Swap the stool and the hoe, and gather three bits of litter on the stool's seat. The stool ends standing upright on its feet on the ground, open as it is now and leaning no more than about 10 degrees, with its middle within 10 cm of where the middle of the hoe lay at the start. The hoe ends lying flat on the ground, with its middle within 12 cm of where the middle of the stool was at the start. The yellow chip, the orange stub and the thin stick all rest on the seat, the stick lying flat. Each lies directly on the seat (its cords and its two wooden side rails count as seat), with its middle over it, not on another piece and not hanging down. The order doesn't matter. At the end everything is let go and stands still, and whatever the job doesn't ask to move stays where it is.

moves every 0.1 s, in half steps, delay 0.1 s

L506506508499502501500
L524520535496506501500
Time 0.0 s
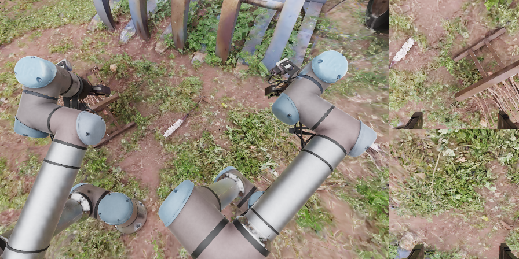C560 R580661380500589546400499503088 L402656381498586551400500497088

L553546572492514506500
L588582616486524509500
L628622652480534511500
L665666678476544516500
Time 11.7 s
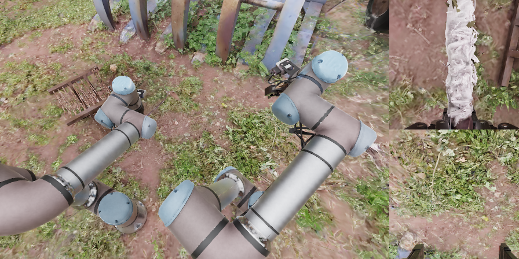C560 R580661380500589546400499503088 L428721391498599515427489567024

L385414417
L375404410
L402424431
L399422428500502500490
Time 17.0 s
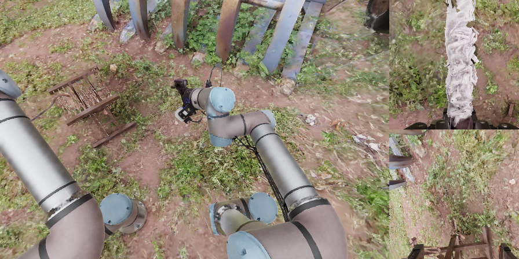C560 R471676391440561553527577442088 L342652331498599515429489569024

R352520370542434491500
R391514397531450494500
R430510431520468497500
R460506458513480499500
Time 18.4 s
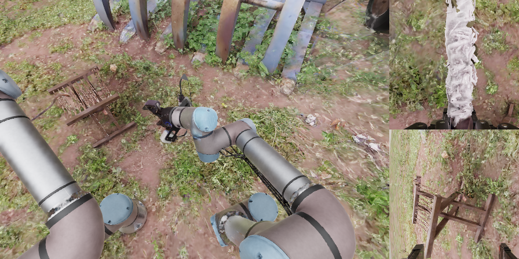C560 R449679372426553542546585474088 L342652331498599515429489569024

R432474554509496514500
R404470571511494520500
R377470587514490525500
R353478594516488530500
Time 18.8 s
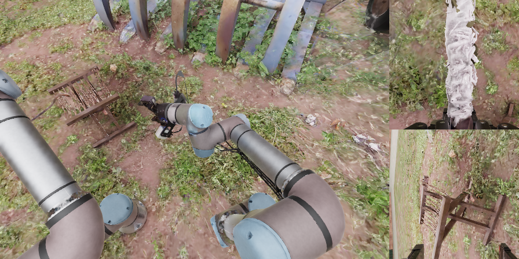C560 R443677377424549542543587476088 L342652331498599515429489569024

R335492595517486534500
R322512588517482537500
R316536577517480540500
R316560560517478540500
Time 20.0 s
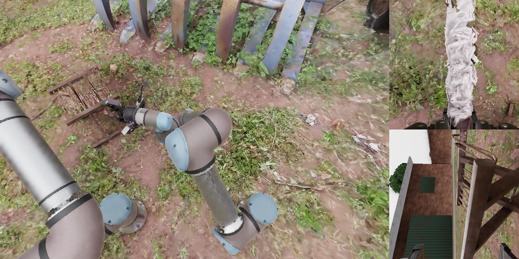C560 R388697394404504527504600500088 L342652331498599515429489569024

R479530487501496507500
R489516492
R494506494
R497502497
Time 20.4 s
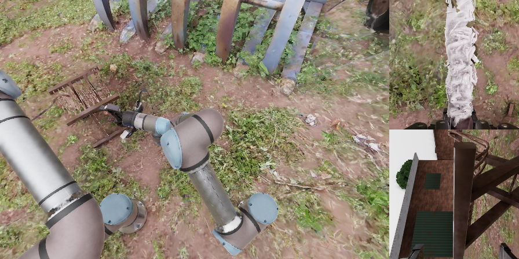C560 R385702392403500525501600501088 L342652331498599515429489569024

hold
hold
R479500513
R437502538500498497500
R396502560
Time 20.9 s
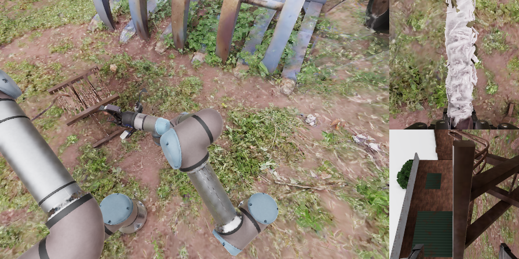C560 R384702392403500525500600501088 L342652331498599515429489569024

R387502563
R410502548
R441502531
R466502517
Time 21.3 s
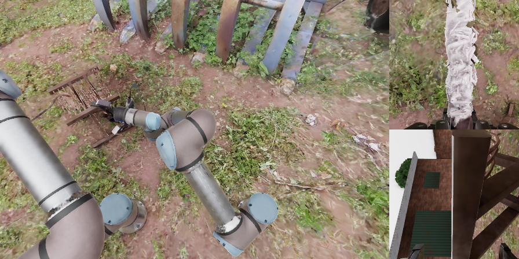C560 R372702399403501524501600501088 L342652331498599515429489569024

R483502509
R493500504
hold
hold
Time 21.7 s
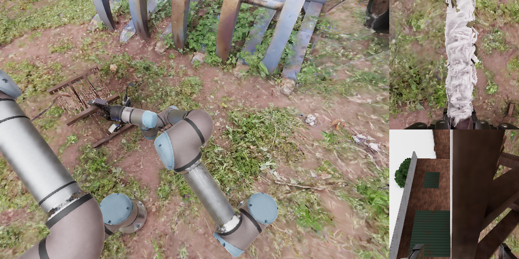C560 R368702401403501524501600501088 L342652331498599515429489569024

R506500497
R506500497
R506500497
R506500497
R506500497
R506500497
R506498497
R504496499
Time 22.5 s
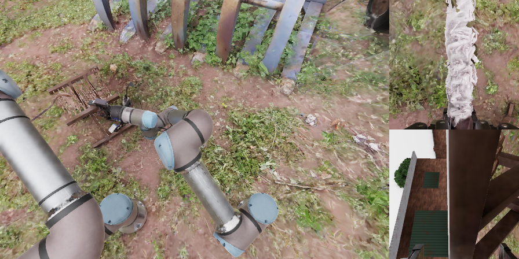C560 R369703400403502524502600500088 L342652331498599515429489569024

R503494500
R501494501
R501496501
R500496500
R500496500
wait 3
R500498500500500500460
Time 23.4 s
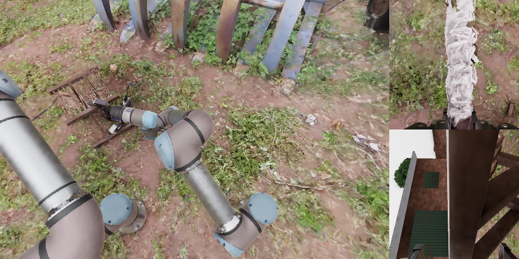C560 R369703400403502524502600500088 L342652331498599515429489569024

R500498500500500500460
R500498500500500500460
hold
R500500500500500500460
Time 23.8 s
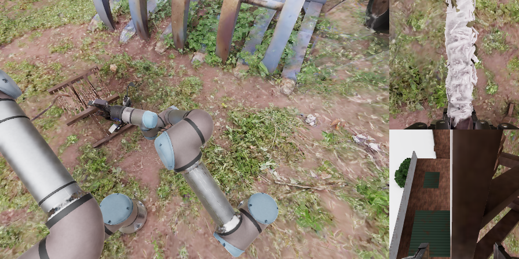C560 R369702400403501524502600501071 L342652331498599515429489569024

R500500500500500500460
R500502500500500500460
R500502500500500500460
R500502500500500500460
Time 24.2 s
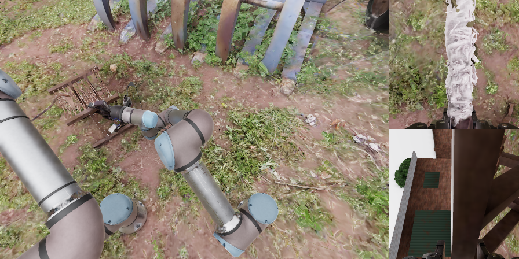C560 R369702400403501524502600501036 L342652331498599515429489569024

R500502500500500500471
R500500500500500500476
R500500500500500500476
R500500500500500500476
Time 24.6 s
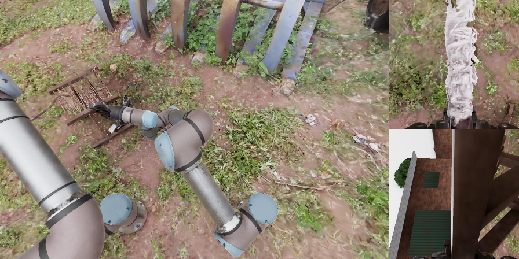C560 R369702400403501524502600500024 L342652331498599515429489569024

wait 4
R500484500
R500466500
R500434500
R500404500
R500392500
R500388500
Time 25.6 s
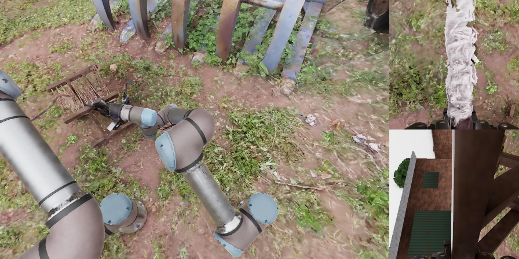C560 R369697400403502524502600500024 L342652331498599515429489569024

R500412500
R500438500
R500460500
R500476500
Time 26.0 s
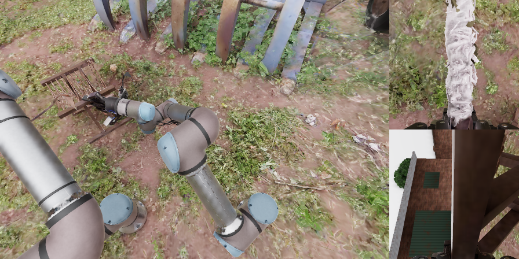C560 R369686400403502524502600500024 L342652331498599515429489569024

R500486500
R500492500
hold
hold
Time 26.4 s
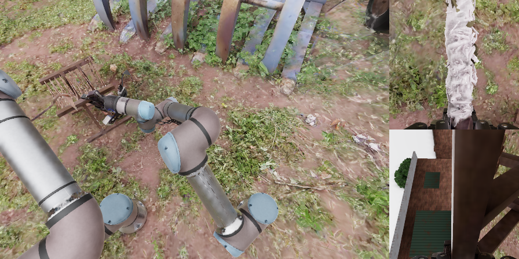C560 R369684400403502524502600500024 L342652331498599515429489569024

R506502503503502500490
R516506513503510500490
R534512528504520501490
R558520544504534501490
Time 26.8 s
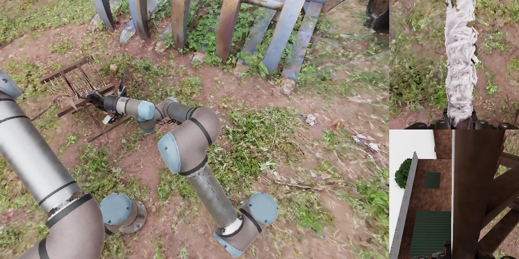C560 R369684401403502525502600501024 L342652331498599515429489569024

R586526560507548501490
R618530572507560501490
R652534577510570501490
R684536576510578501490
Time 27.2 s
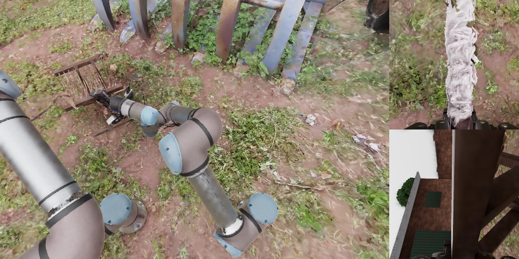C560 R378687407409500542502600503024 L342652331498599515429489569024

R717536569510586501490
R743534556508590503490
R765530540508592503490
R708522523506570503490
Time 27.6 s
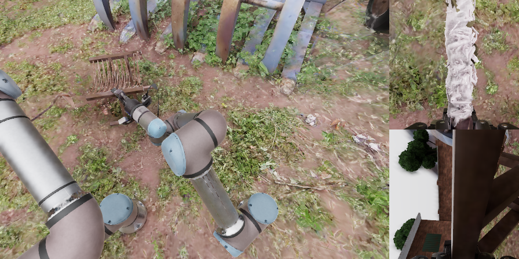C560 R402691416429497570503600506024 L342652331498599515429489569024

R715520508506570503490
R721520494506568503490
R733520481504570501490
R736520469503570503490
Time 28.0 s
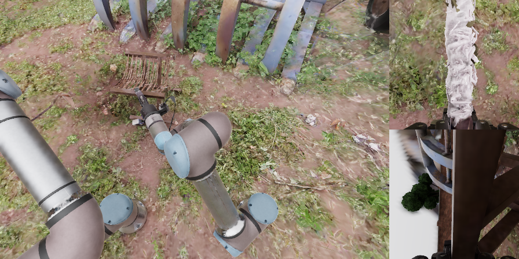C560 R429693418454495588503600508024 L342652331498599515429489569024

R719518461503562503490
R687514460501552501490
R640512467501538501490
R590508477501526501490
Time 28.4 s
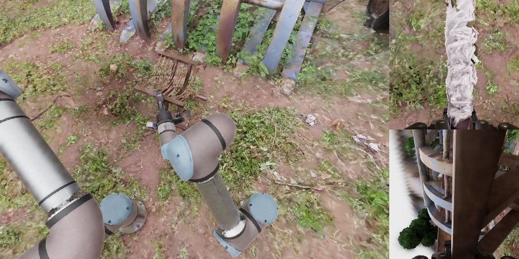C560 R455695415478493597505600508024 L342652331498599515429489569024

R554506486500516500490
R528504491500508500490
R514504494
R506504497
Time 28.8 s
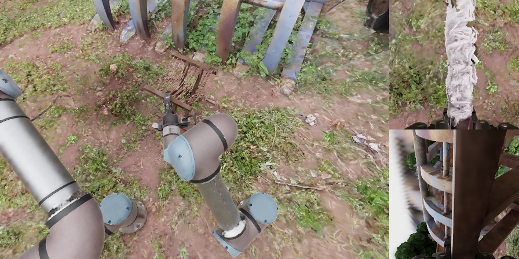C560 R464695413487493599505600508024 L342652331498599515429489569024

R503504497
R501504499
R501504499
R501504499
R501506499
R501508499
R501510499
R500512500
R500514500
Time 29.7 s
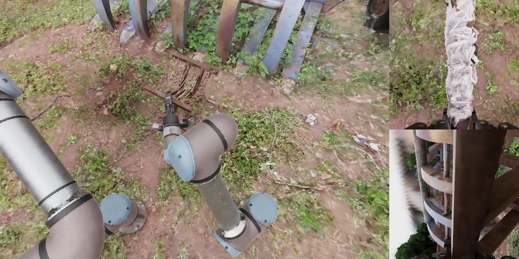C560 R465695412487492599505600508024 L342652331498599515429489569024

R500514500
R500514500
R500514500
R500514500
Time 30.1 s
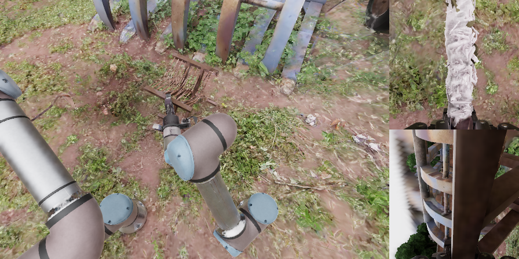C560 R465696412487492599505600508024 L342652331498599515429489569024

R499514501
R499514501
R499514501
R499514501
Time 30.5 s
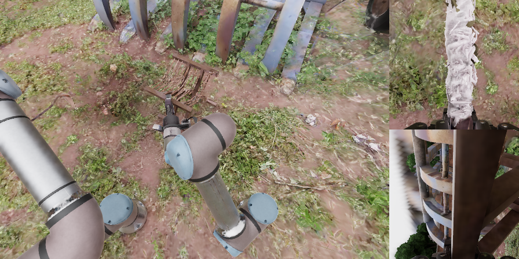C560 R465697412487493599505600508024 L342652331498599515429489569024

R500512500
R500512500
R500512500
R499512501
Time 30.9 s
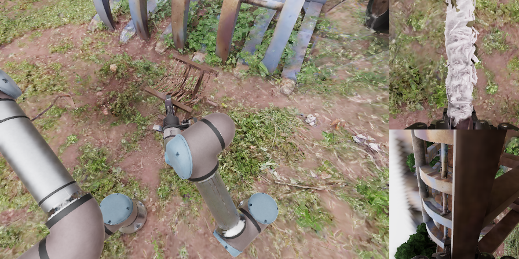C560 R465698412487493599505600508024 L342652331498599515429489569024

R499514501
R499514501
R499514501
R499512501
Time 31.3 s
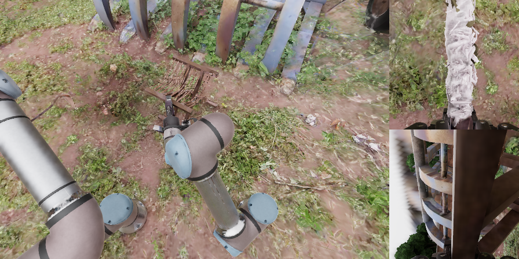C560 R465699412487492599505600508024 L342652331498599515429489569024

R499514501
R499514501
R500514500
R500514500
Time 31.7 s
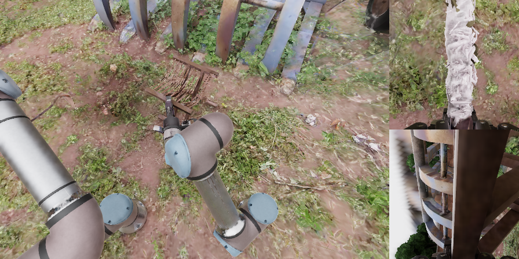C560 R465700412487492599505600508024 L342652331498599515429489569024

R500514500
R499516501
R499516501
R500500500500500500490
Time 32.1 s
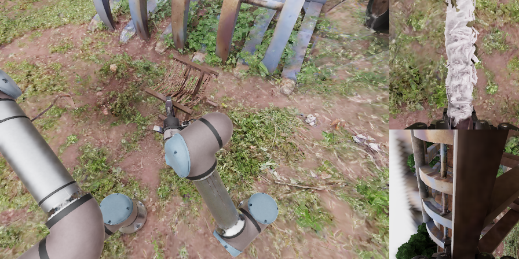C560 R465700412487492599504600509024 L342652331498599515429489569024

hold
R500498500
hold
R499498499500500500540
R499500499500500500540
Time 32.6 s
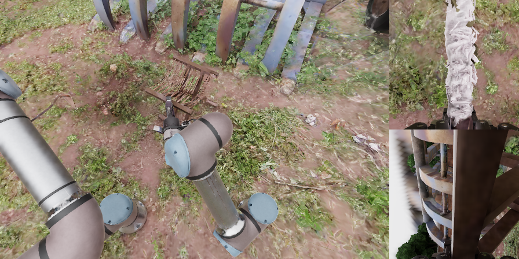C560 R465700412487492599504600509024 L342652331498599515429489569024

R499500496500500500540
R499500496500500500540
R499502496500500500540
R499504496500500500540
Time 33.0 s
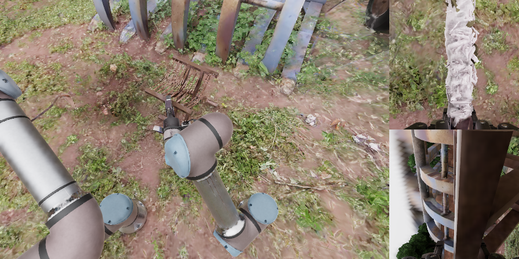C560 R465700412487491599504599509050 L342652331498599515429489569024

R494504486500500500531
R491504475499500499524
R489506463499500499521
R489506458499500499510
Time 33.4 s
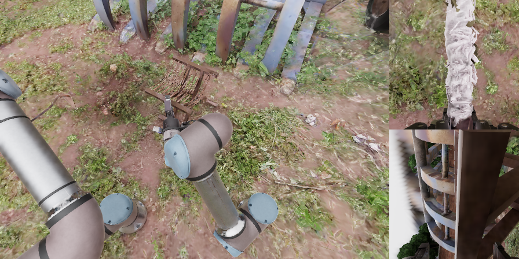C560 R464700410487491599504599509081 L342652331498599515429489569024

R487504453
R487504453
R489504460
R483482441
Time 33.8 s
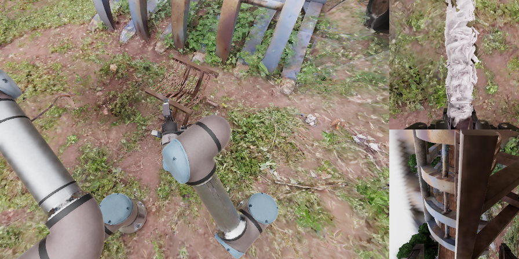C560 R463700405487491599504599509088 L342652331498599515429489569024

R477460418
R476418414483500497500
R477384418466500494500
R484356439450500493500
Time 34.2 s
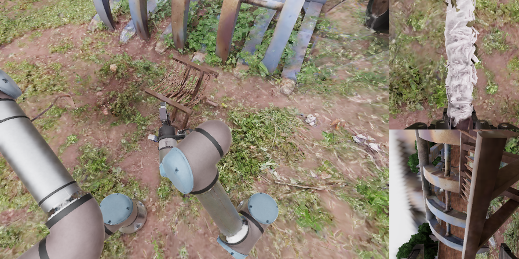C560 R460695397487493599505600507088 L342652331498599515429489569024

R493338459441500492500
R500328475435500492460
R504322482432500492460
R504358487445500493460
